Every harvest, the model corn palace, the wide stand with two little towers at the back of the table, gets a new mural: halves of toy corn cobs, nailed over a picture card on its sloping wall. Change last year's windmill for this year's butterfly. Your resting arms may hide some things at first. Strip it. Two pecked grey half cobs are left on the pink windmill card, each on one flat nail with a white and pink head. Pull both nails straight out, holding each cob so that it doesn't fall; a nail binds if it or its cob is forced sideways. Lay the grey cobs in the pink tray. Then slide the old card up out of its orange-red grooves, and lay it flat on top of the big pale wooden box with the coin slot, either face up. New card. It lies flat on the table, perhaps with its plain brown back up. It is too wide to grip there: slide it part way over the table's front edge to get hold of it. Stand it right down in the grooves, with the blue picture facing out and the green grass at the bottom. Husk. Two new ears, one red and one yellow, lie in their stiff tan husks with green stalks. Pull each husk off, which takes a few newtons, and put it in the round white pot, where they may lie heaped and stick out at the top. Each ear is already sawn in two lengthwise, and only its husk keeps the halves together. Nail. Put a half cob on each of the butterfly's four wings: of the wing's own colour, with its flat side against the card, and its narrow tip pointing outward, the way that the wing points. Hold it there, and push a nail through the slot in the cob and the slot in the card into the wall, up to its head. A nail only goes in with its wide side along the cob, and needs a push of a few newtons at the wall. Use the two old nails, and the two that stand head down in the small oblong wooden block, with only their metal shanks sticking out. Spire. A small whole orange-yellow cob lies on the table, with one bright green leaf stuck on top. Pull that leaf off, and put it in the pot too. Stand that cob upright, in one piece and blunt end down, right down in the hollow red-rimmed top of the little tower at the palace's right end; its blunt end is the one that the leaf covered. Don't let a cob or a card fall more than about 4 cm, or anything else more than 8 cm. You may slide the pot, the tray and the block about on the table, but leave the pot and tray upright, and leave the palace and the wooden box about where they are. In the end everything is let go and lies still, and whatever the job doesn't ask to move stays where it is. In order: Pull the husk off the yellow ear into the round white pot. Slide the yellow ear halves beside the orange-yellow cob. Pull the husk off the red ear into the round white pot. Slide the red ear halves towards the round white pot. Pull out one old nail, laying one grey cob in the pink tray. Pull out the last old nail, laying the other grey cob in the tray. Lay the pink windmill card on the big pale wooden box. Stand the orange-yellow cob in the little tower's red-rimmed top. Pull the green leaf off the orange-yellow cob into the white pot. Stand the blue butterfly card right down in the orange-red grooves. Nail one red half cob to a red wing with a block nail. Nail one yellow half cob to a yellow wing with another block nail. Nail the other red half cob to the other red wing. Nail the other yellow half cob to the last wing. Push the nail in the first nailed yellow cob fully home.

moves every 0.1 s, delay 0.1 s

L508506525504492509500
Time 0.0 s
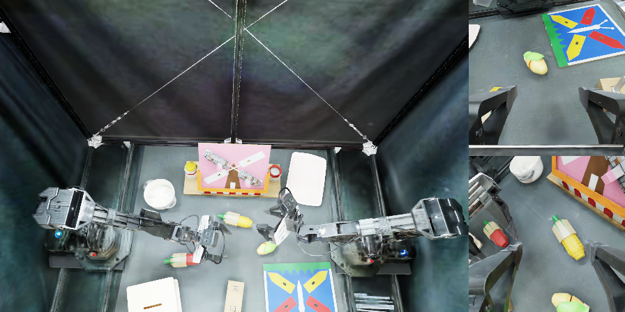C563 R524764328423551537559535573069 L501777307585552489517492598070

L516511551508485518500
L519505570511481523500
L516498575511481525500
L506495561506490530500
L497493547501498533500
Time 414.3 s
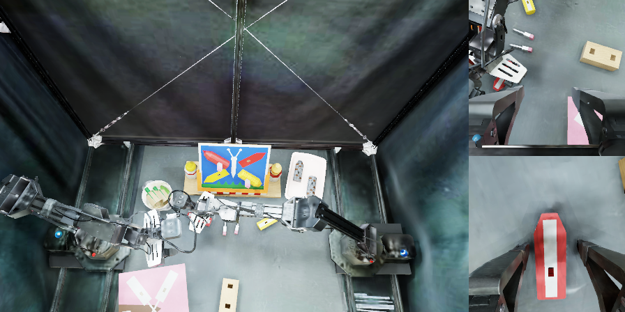C563 R470810340469594512533499594053 L462747305557582509481503598053

R496491494 L503508500502501502500
R495490494 L503508500502501502500
R496490495 L503508500502501503500
R496490495 L502509500502501503500
R496490495 L503509500502501503500
R496490495 L503508500503501503500
R496490495 L503508500503501502500
R496490495 L503509500503501503500
R496491495 L503509500502501503500
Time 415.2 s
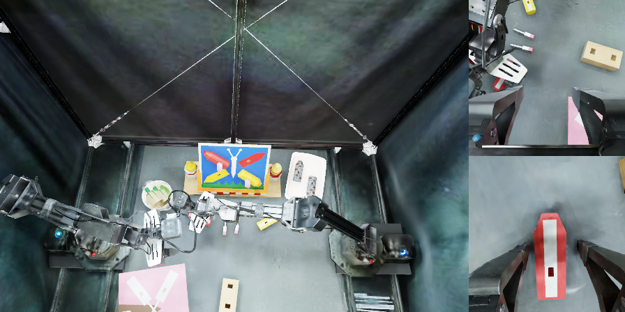C563 R470810340469594512533499594053 L462747305557582509481502598053

R496491496 L503508499502501503500
R496490495 L503509500502501503500
R496490495 L503509499502501503500
R496490495502499502460 L503508500502501503500
R496491495502499502460 L503508499502501503500
R495490495501499502460 L503508500502501503500
R496489495501500502469 L503508500502502502500
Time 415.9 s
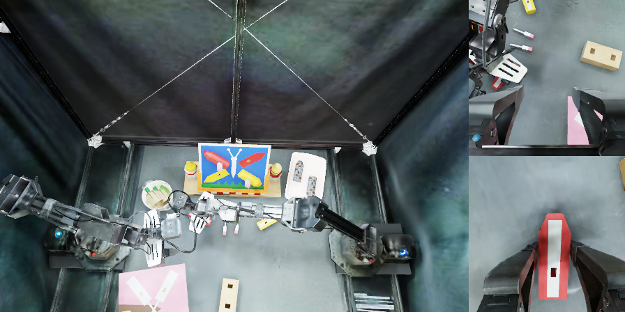C563 R469810340469594512533499594032 L462747305557582509481503598053

R496490495501500502469 L503508500502502502500
R496490496501500502469 L503509500503501503500
R496490496 L502509501503501503500
R496490495 L502509501503501503500
R496490495 L503509501502501503500
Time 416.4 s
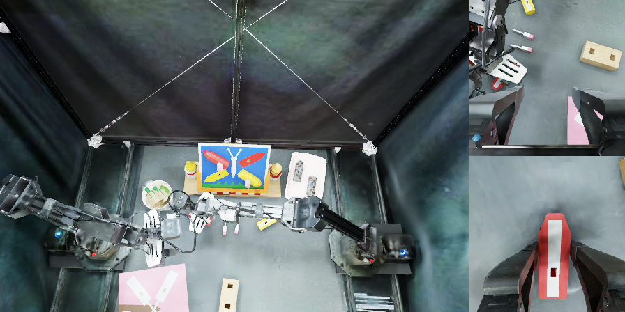C563 R469810340469594512533499594032 L462747305557582509481502598053

R496490496 L503509500502501503500
R496491495 L503508500502501502500
R496490495 L503509500502501503500
R496491495 L502509501503501503500
R496490495 L502509501503501503500
R496490495 L503509501503501503500
R496491495 L503509501502501503500
R496491496 L503509500502501503500
R496490496 L503508500502501503500
R496490496 L503509501503501503500
R496491495 L503509501503501503500
R496476495 L503509501503501503500
R496460496 L503509501503501503500
R496449492501500503490 L503509501502500503500
R493436490501501506490 L503509500502501503500
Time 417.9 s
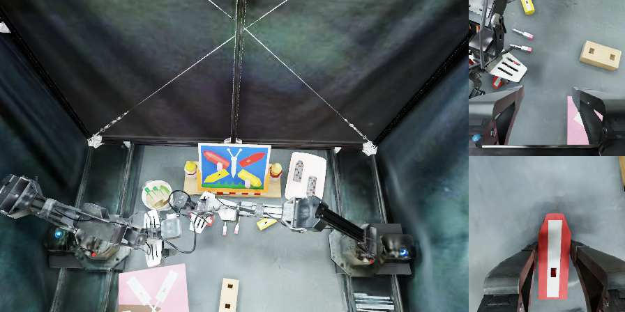C563 R471808340472595512533498594032 L462747305557582509482503598053

R497437476493511506490 L503509500502501503500
R503442462485521505490 L503509500502501503500
R507453458480527503490 L503509501503500503500
R510461460478529502490 L503508501503501502500
R514468466478530499490 L504515507514509505500
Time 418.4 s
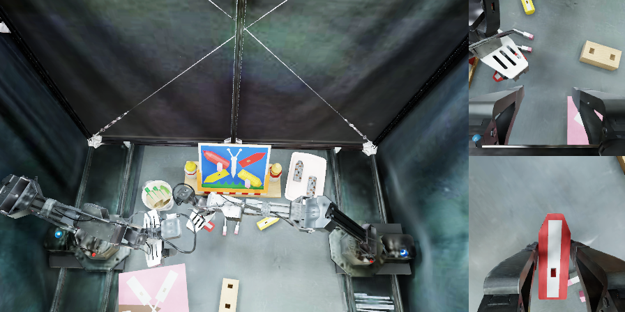C563 R475793331475597502559514579032 L462747305557582509481502598053

R514470472478531497490 L505520514525517508500
R514470478479531496490 L506525516532522511500
R514471482479531494490 L507523516534524512500
R513470486479531493490 L507520516534524512500
R512470486479531493490 L507517516534523512500
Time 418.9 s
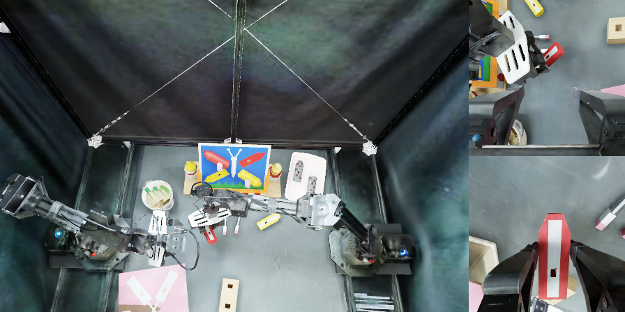C563 R481787321482596480592524532032 L464751311554581524508466594053

R512468487479531492490 L508515515535523513500
R512467489479530491490 L509513513534523513500
R511466492479529489490 L510511511534523514500
R511465494479528488490 L510509510534523514500
R511463497479528488490 L511508507535523514500
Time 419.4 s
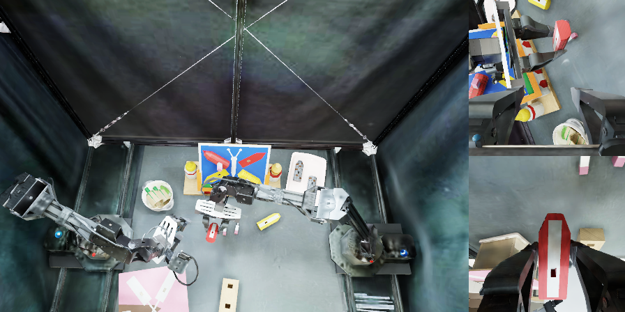C563 R487780319484589457597506477032 L467754317553572544544432558053

R511461498478528487490 L512506505535523514500
R511457499478527487490 L512505502535523515500
R511456499477526486490 L513504501535522515500
R507466497485516492490 L513503498534521514500
R504477494494506498490 L514501496534521514500
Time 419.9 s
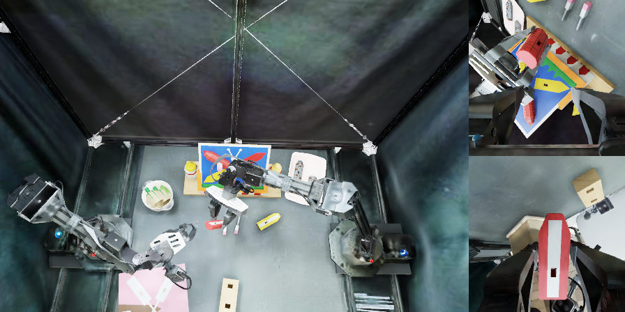C563 R491768321481575437576471442032 L472754319558557557569428502053

R501485492 L514501493534520514500
R501488491 L514500491535520514500
R500487491 L513500487535520514500
R500487491 L513501485535519514500
R500487492 L509503489524513509500
